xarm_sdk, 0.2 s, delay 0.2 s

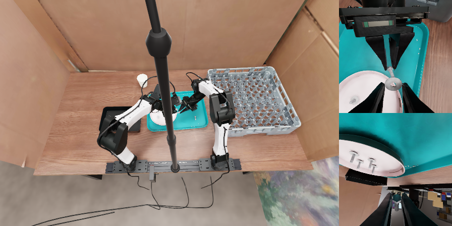R 321 -57 96, -28 67 -68, -83 -52 -17, 10. L 298 -16 151, 19 -62 -76, -95 -31 2, 20. Camera -187 10 989, 49 0 -87, -2 -100 -2
right.set_servo_cartesian([321.2, -57.0, 96.0, -165.9, 45.1, -47.8])
right.set_gripper_position(96)
left.set_servo_cartesian([298.5, -16.5, 151.4, 178.5, -40.4, -70.7])
left.set_gripper_position(192)

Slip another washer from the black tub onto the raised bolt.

right.set_servo_cartesian([329.1, -58.0, 104.6, -163.3, 45.6, -46.9])
right.set_gripper_position(0)
left.set_servo_cartesian([302.0, -16.9, 144.4, 179.0, -38.9, -70.5])
left.set_gripper_position(87)
